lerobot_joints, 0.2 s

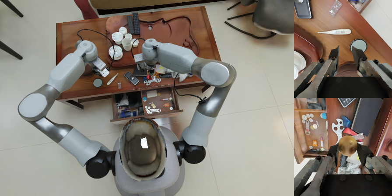R joints -110 -70 75 88 58 -37 -59, 502 -96 409, 2 0 -100, 100 7 2, 36. L joints 120 52 -87 -82 -22 -14 79, 530 219 409, 0 0 -100, -64 77 0, 28. Camera 71 -14 1398, 25 -4 -97, -14 -99 0
{"right_j1.pos": -110.4, "right_j2.pos": -70.1, "right_j3.pos": 75.0, "right_j4.pos": 88.1, "right_j5.pos": 58.4, "right_j6.pos": -36.7, "right_j7.pos": -58.8, "right_grip.pos": 39, "left_j1.pos": 120.1, "left_j2.pos": 52.0, "left_j3.pos": -86.6, "left_j4.pos": -81.8, "left_j5.pos": -21.6, "left_j6.pos": -14.1, "left_j7.pos": 78.6, "left_grip.pos": 30}

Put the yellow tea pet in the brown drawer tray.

{"right_j1.pos": -103.8, "right_j2.pos": -67.4, "right_j3.pos": 69.1, "right_j4.pos": 102.3, "right_j5.pos": 65.8, "right_j6.pos": -36.3, "right_j7.pos": -48.6, "right_grip.pos": 25, "left_j1.pos": 120.1, "left_j2.pos": 52.0, "left_j3.pos": -86.6, "left_j4.pos": -81.8, "left_j5.pos": -21.6, "left_j6.pos": -14.1, "left_j7.pos": 78.6, "left_grip.pos": 30}
